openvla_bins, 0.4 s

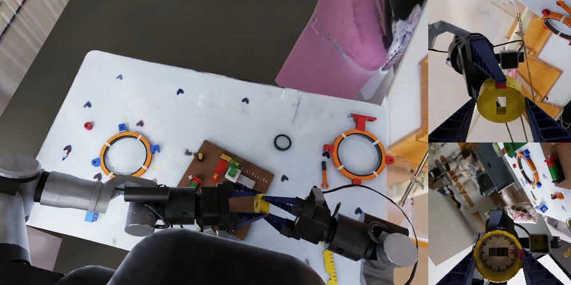R 120 154 679, -89 -36 28, -12 77 63, 52. L 112 151 675, 99 4 12, -6 -64 77, 62. Camera 915, 0 -37 -93

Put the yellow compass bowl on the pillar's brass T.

128 128 128 128 128 128 25 105 126 126 129 128 128 145
